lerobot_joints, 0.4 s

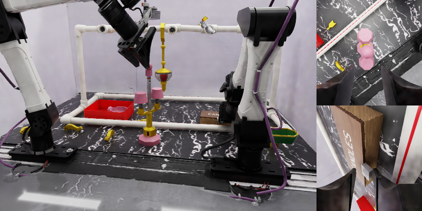R joints 5 82 16 25 7 97, 329 -267 39, 76 -8 -64, -64 6 -77, 31. L joints -75 77 86 -60 -23 -30, 129 13 281, 53 -46 -71, -61 -79 6, 48. Camera -589 -155 383, 94 15 -31, 16 -99 0
{"right_j1.pos": 4.8, "right_j2.pos": 82.5, "right_j3.pos": 16.4, "right_j4.pos": 25.4, "right_j5.pos": 7.5, "right_j6.pos": 97.1, "right_grip.pos": 34, "left_j1.pos": -75.1, "left_j2.pos": 76.9, "left_j3.pos": 86.3, "left_j4.pos": -60.4, "left_j5.pos": -23.0, "left_j6.pos": -30.2, "left_grip.pos": 52}

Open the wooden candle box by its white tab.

{"right_j1.pos": 4.6, "right_j2.pos": 81.6, "right_j3.pos": 16.7, "right_j4.pos": 24.4, "right_j5.pos": 6.8, "right_j6.pos": 96.6, "right_grip.pos": 34, "left_j1.pos": -75.1, "left_j2.pos": 76.9, "left_j3.pos": 86.3, "left_j4.pos": -60.4, "left_j5.pos": -23.0, "left_j6.pos": -30.2, "left_grip.pos": 52}
